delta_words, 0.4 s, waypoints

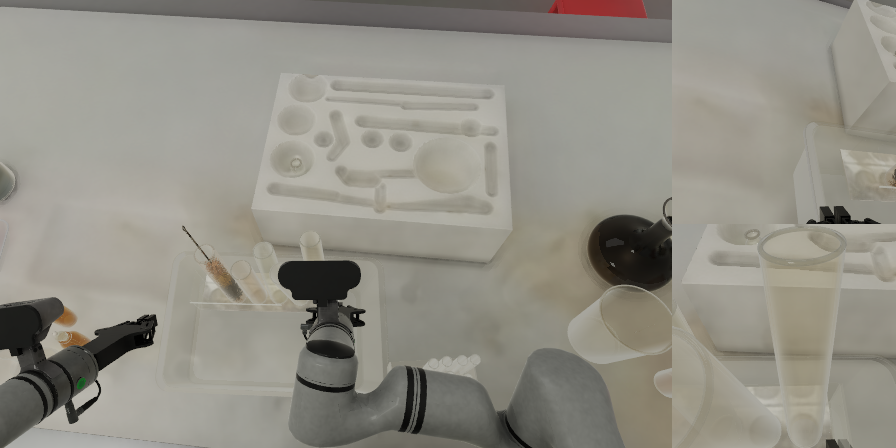R -17 747 212, 2 88 48, 100 0 -4, 3. L -309 704 181, 20 78 59, 97 -22 -4, 5. Camera 860, -2 90 44, 100 2 0

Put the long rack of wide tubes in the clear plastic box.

R down 65 away 5 tipnear 1 close 3 L right 0 tipaway 0 close 1
